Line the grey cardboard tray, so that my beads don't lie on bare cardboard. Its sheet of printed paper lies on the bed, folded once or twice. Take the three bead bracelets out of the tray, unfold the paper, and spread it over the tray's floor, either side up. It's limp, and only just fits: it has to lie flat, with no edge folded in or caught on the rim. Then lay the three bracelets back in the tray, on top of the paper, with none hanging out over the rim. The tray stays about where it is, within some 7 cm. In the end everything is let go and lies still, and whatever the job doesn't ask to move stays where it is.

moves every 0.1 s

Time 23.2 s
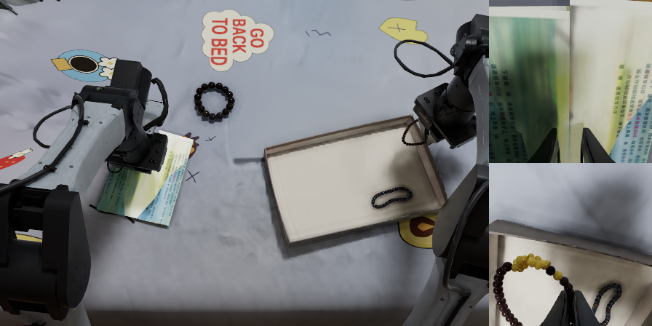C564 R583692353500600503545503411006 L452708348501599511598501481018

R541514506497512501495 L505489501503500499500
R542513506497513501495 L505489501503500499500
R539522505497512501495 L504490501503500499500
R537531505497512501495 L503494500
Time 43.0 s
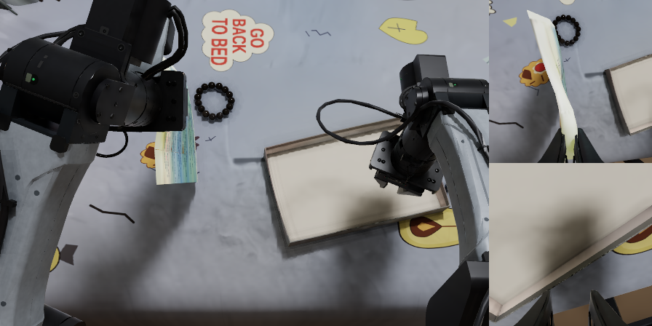C564 R558684328500600500591500458026 L472635336512587548599491493008

hold
hold
hold
hold
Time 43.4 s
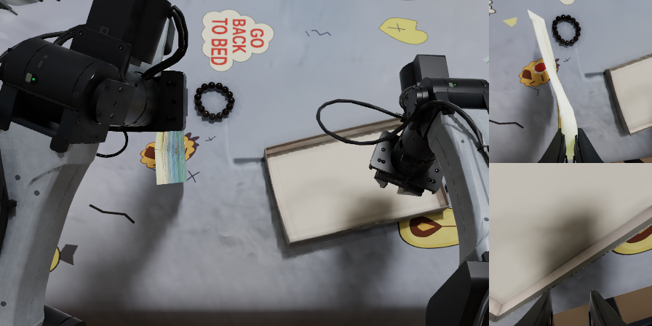C564 R558684328500600500591500458026 L472635336512587548599491493008

hold
hold
hold
hold
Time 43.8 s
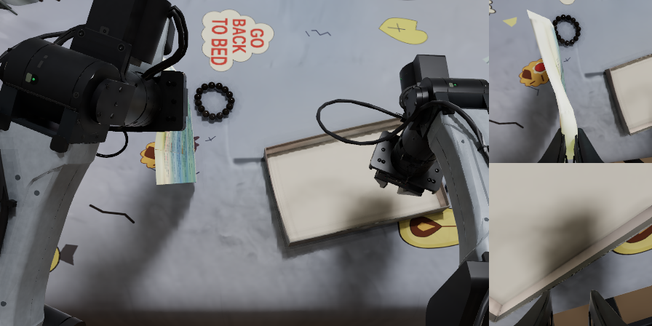C564 R558684328500600500591500458026 L472635336512587548599491493008

hold
hold
hold
hold
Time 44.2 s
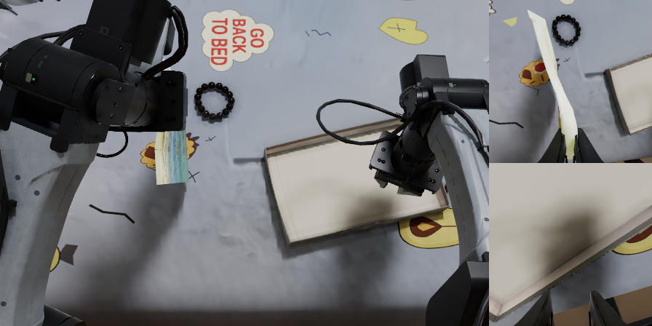C564 R558684328500600500591500458026 L472635336512587548599491493008

hold
hold
hold
hold
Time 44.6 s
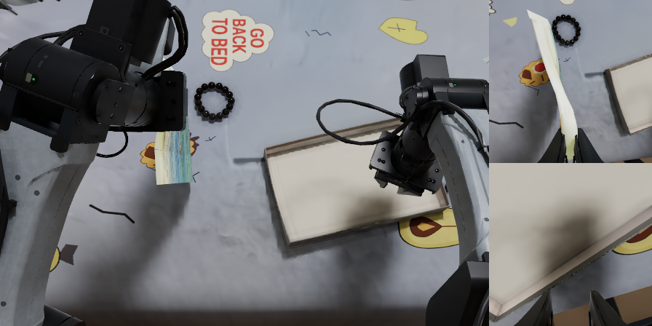C564 R558684328500600500591500458026 L472635336512587548599491493008

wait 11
L488505497498499501493
L477511493496499502493
L467513490495498503493
L462507488497499503493
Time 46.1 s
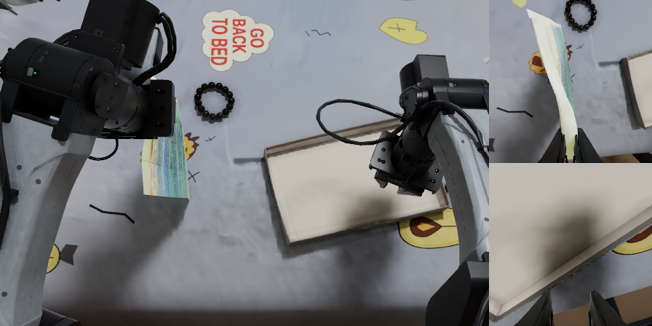C564 R558684328500600500591500458026 L465642335507591540600494497008

R485501500500498500500 L462505487498499503493
R470503501500495500500 L463508488498500505493
R474502501500496500500 L475505491499501503493
R473503502500496500500 L478506495498501502493
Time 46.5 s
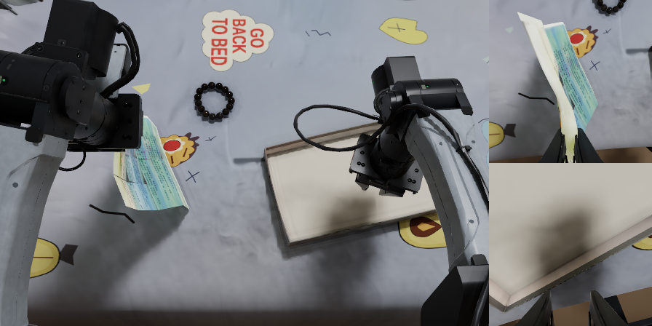C564 R550684327499600499593500464026 L454647332502594534600498499008

R470504502500496500500 L477507496497500502493
R460505502500494500500 L473511497496499502493
R473505503 L481506497
R473507505500498500500 L481508498497500501493
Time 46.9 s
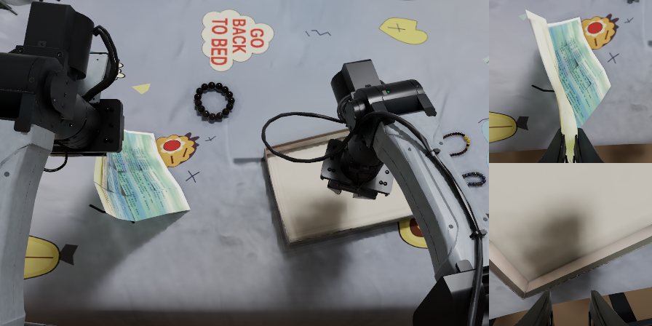C564 R539684325499600499596500472026 L447652332499596529600501502008

R469508507500497500500 L480512499496500500493
R459510507499495499500 L475517500493499500493
R471509509499497499500 L482512501495500500493
R470506512501497500500 L483515503495500500493
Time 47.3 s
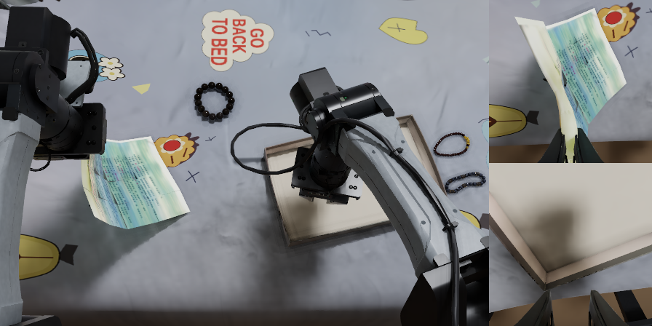C564 R529687324500600496598499479026 L440656331497598522600502504008

R465503514502497501500 L482519502494500499493
R456504514503494501500 L477523503493499499493
R468504513502497501500 L483516504495500499493
R468504513502497500500 L484516505498500499493
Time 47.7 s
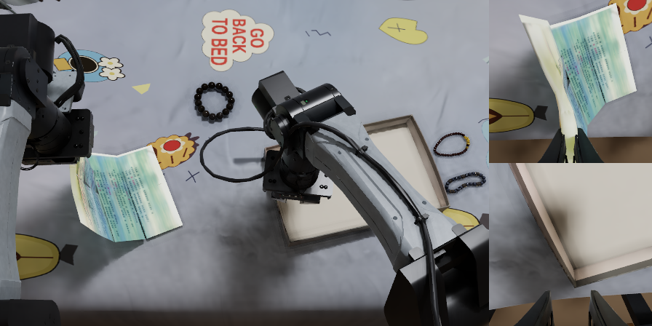C564 R518688324500600497599499487026 L434663331497599513600502506008

R463504514502497501500 L481518506
R455506512501494500500 L477523505501499499493
R468506510501497500500 L483515502
R468506511501497500500 L484514502501499499493
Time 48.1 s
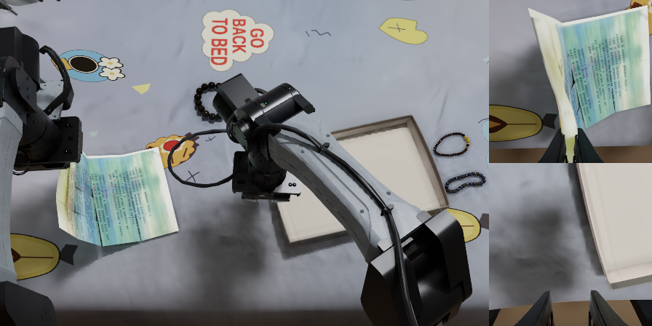C564 R506689325500600498600500494026 L428671332497599512600502508008

R464505511501496500500 L482516505
R455506511501494500500 L477522505502498499493
R468507508500496500500 L484515502
R468507508500496500500 L484516502
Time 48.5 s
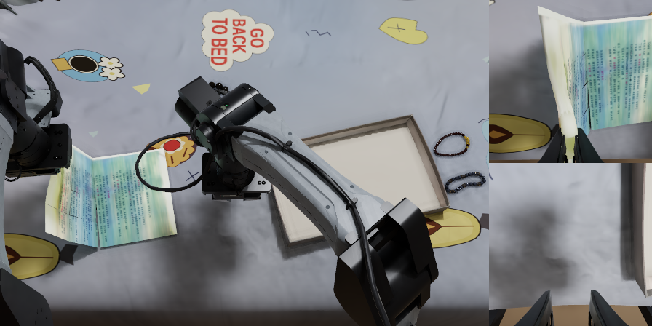C564 R494690325500600498600500501026 L422678333496599513599502510008

R464507509500495500500 L482519505502500499493
R455508509501493500500 L477525505501499499493
R467510506500495500500 L484519503
R467509507500496500500 L485519503500499499493
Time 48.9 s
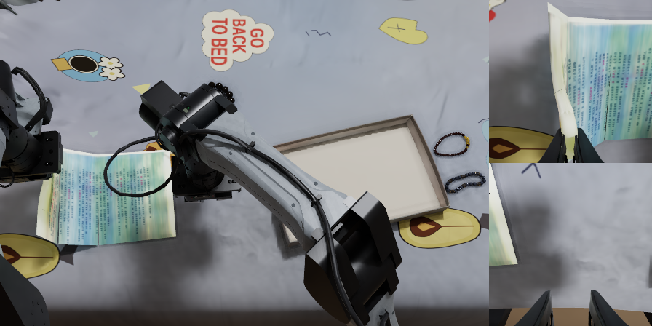C564 R483691325500600498600500509026 L416685334496599513599502512008

R464508508500496500500 L483519505
R462509508501495500500 L482519504
R475511505500497500500 L480523503500499499493
R488508506 L479525505
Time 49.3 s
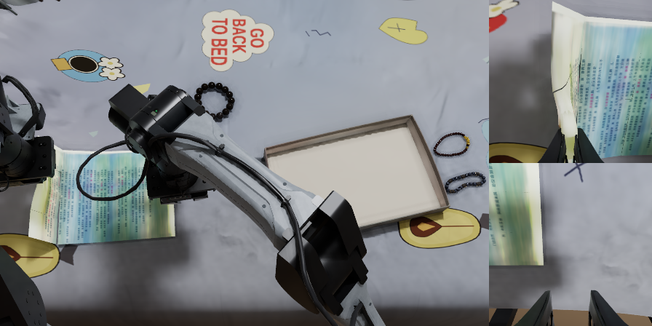C564 R474691325500600499599501515026 L410692335496599514599503514008

R496506508 L484518503
R496506508 L486517502
R497507507 L486515504
R497507507 L485516504
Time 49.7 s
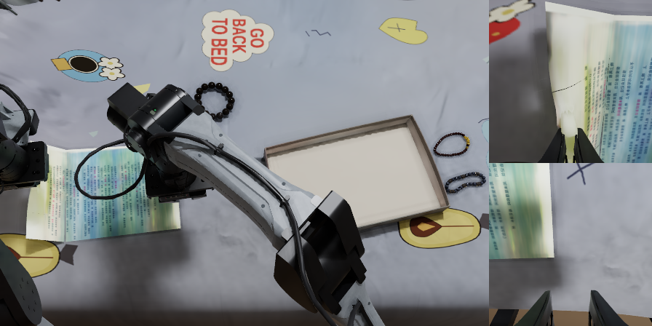C564 R473691326499600499599501515026 L405698336496599513599503515008

R498507506 L489513502
R499504505 L491510502
R500501503 L492508503
L491508502502500499493
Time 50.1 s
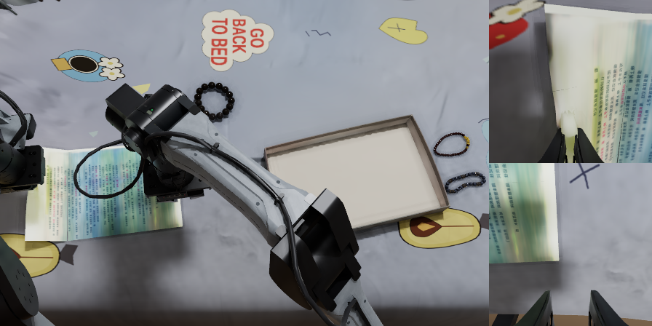C564 R472693327500600499599501515026 L402701336496599513599502514008

L492509502
L492508502
L492508502
L492507502
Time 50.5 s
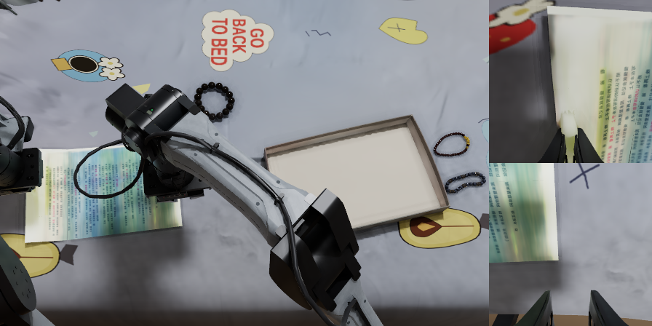C564 R472693327500600499599501515026 L401704336496599513599502514008

L494505502
L496503502
L497501501
L497501502
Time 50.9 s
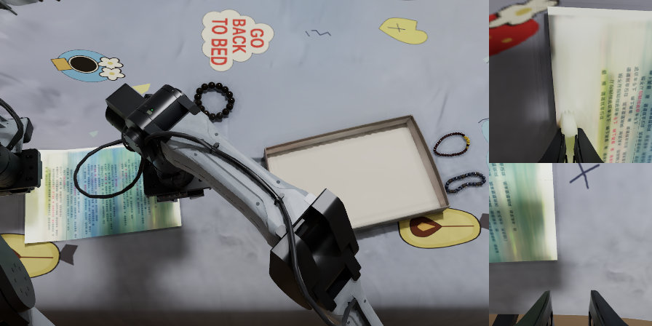C564 R472693327500600499599501515026 L400704337496599513599502514008

L497501502
L498500501
hold
hold
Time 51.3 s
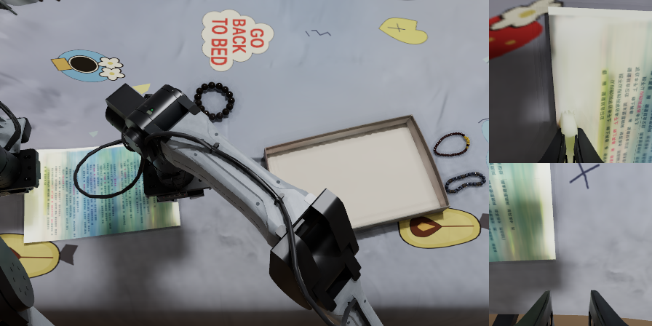C564 R472693327500600499599501514026 L399705337497599514599501514008

hold
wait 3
L500500500500499500515
L500500500500499500515
L500500500500499500511
